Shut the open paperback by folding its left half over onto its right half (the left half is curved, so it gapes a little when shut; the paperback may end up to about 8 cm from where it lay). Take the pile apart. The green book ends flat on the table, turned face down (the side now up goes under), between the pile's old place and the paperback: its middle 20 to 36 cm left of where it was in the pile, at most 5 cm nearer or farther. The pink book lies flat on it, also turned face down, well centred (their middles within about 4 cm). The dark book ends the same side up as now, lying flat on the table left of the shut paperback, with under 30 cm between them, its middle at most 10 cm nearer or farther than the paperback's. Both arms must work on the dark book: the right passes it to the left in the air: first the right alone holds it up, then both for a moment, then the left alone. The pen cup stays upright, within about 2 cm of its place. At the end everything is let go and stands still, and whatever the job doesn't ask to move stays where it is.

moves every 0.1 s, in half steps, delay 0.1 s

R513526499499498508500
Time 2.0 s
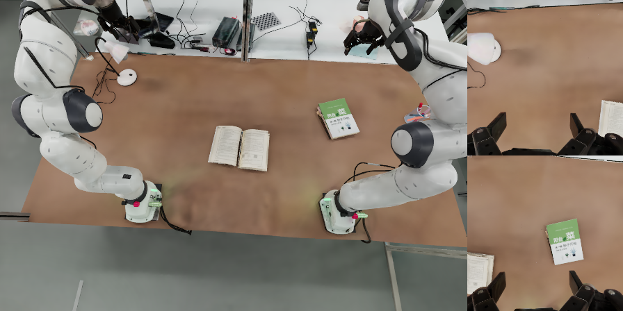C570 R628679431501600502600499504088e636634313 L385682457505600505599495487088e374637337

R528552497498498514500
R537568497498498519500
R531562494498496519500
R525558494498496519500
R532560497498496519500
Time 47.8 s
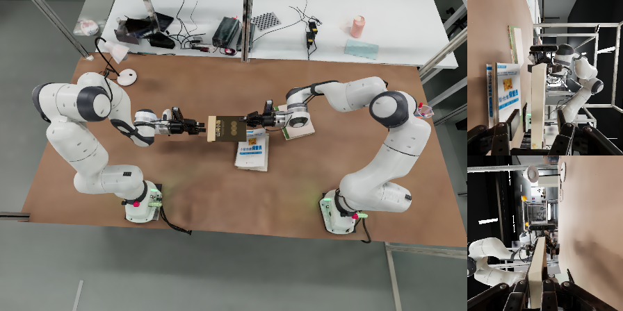C570 R506756398400501498501600500016e640666359 L464756387600500496500400500056e376644351

L514504502
L515504500
L514504502
L520506500
L518506499500500500500
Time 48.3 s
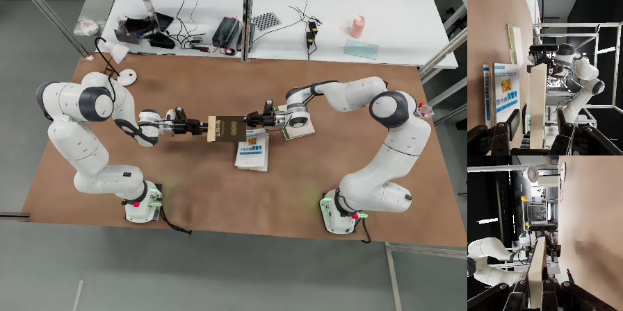C570 R506756398400501498501600500016e640667359 L469757387600500496500400500056e377645352

L515504500
L514504502
L513504501
L508504501500500500460
L502504501500500500460
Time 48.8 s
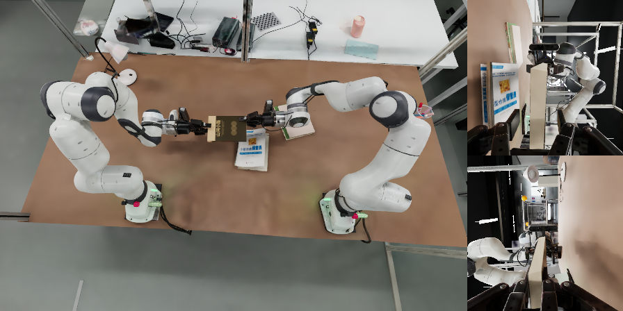C570 R506756398400501498501600500016e640667359 L472757386600499496499400500053e378645353

L501502503500500500460
L500502500500500500460
L500502500500500500468
L500502500499500502478
L500502500499500502480
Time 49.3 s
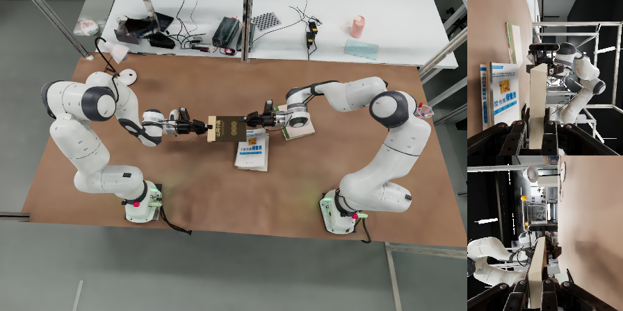C570 R506756398400501498501600500016e641667359 L472757387600499496499400501020e379646354

L500502500499500502480
R502498501500498500539 L500502500502500501480
R504498500500498500539
R529498500500500500538
R552500501500502500529
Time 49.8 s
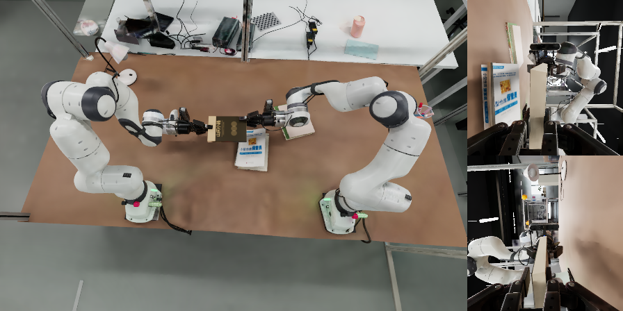C570 R507755398400500497500600500035e642665358 L472758387600500496500400500020e379646353

R567496502501500498520 L500496500
R564496498501498498511 L500494500
R554490496 L475504502501500513490
R554486496 L447518505500498529490
R555482499 L432524505501500538490
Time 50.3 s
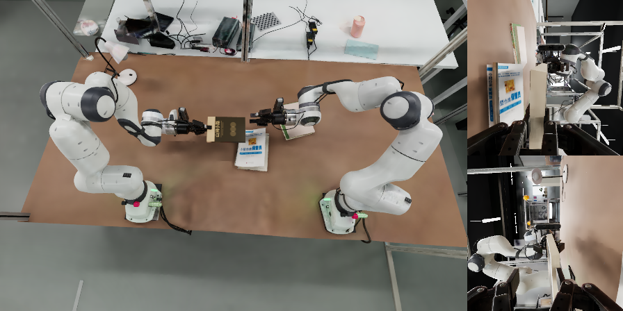C570 R523751398400499497499600500055e648659352 L466761388599511497511401500020e378643350

R554478498 L441522500502500536490
R547474497 L447538500502500536490
R546470496 L448542503502500536490
R526484496 L462550501500500535490
R510500498 L474558504500500535490
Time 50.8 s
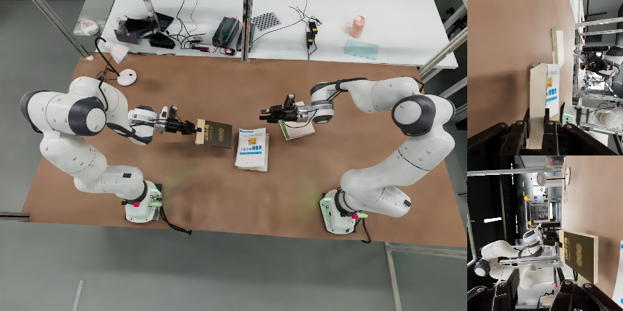C570 R534743398400499497499600500055e650652344 L452771388591542497542409499020e378637338

R496510498 L492546499500500520490
R499510502 L502528501
R501508503 L493524506501500498514
R502508501 L486530507503500499508
R502506501 L483538503502500501518
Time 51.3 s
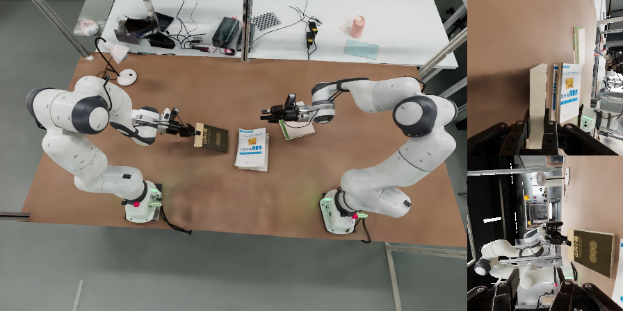C570 R534744398400500497500600500055e650651343 L450779388587549497549413499027e379639342

L484546502500500500510
L489546504500500500516
L494544504502500501508
L498538504502500501511
L499534502
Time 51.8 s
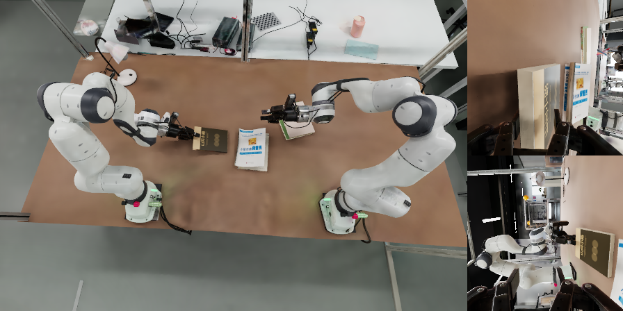C570 R534744398400500497500600500055e650651343 L448790388587549496549413499047e378645352

L489522504
L479512504
L463502503
L456500500
L450496499
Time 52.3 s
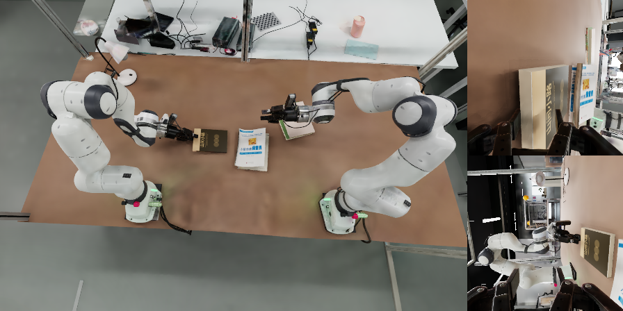C570 R534744398400500497500600500055e650651343 L443793388587549497549413499050e377647355

L452494500
L454476499
L457456498
L464444497
L473452497
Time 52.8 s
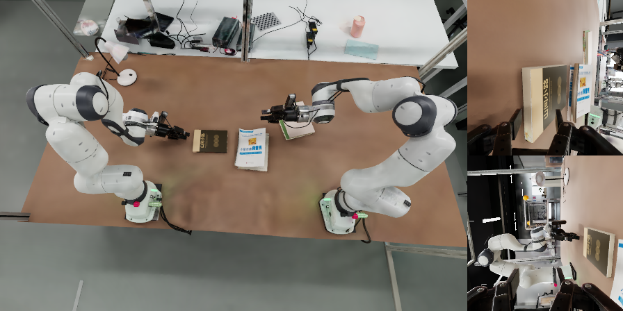C570 R534744398400500497500600500055e650651343 L432787389587549497549413498050e373643349

L484466497
L490484498
L492486499
L492486499
L489480500
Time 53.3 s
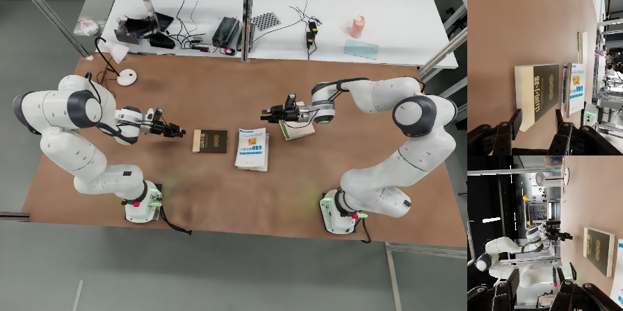C570 R534744398400500497500600500055e650651343 L429779389587549497549413498050e372638340

L490482498
L493488497
L494490499
L492488499
L492488499
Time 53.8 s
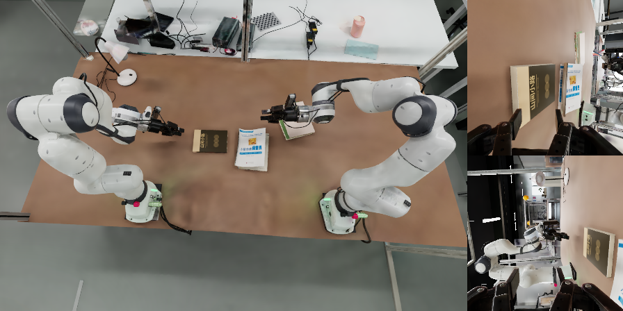C570 R534744398400500497500600500055e650651343 L428775389587549497549413498050e372636335

L494494499
hold
L496504498
L496504498
L496504498
L497502501
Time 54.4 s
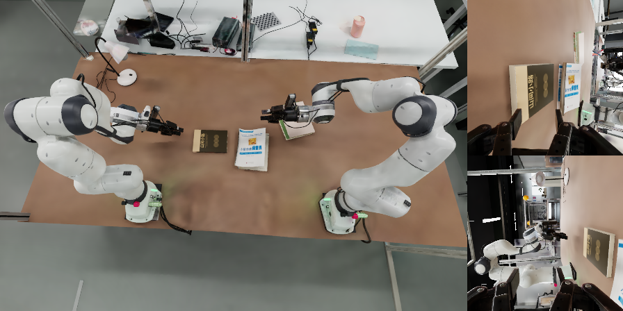C570 R534744398400500497500600500055e650651343 L427774389587549497549413498050e372635334

hold
hold
hold
hold
hold
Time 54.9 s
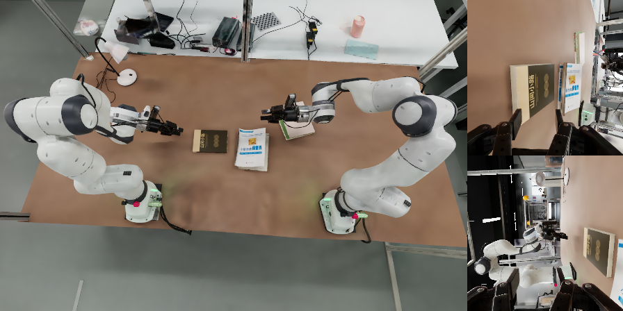C570 R534744398400500497500600500055e650651343 L427774389587549497549413498050e372635334

hold
hold
hold
hold
hold
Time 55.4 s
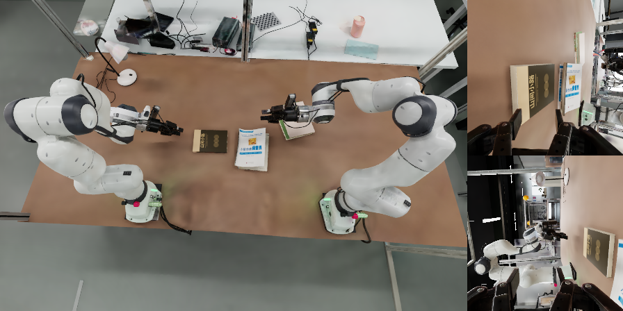C570 R534744398400500497500600500055e650651343 L427774389587549497549413498050e372635334

hold
hold
hold
hold
hold
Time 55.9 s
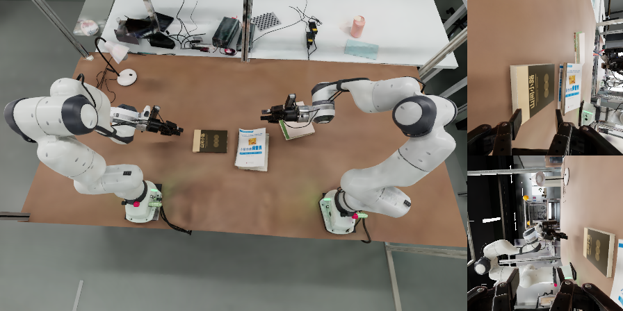C570 R534744398400500497500600500055e650651343 L427774389587550497549413498050e372635334

done
